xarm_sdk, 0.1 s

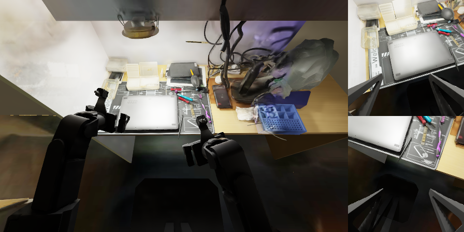R 360 -71 130, 40 15 -90, 33 -94 -1, 99. L 478 254 145, 65 -17 -74, -26 -97 0, 99. Base. Camera 219 26 594, 50 0 -87, 0 -100 1
right.set_servo_cartesian([360.1, -70.7, 129.7, -179.3, -25.4, 19.2])
right.set_gripper_position(842)
left.set_servo_cartesian([478.0, 254.2, 145.3, 179.9, -42.0, -14.9])
left.set_gripper_position(846)
base.move(0.0, 0.0, 0.0)

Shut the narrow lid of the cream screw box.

right.set_servo_cartesian([359.8, -70.7, 129.5, -179.3, -25.3, 19.1])
right.set_gripper_position(840)
left.set_servo_cartesian([478.0, 254.0, 145.1, 179.9, -42.0, -14.9])
left.set_gripper_position(838)
base.move(10.3, -1.1, 0.1)
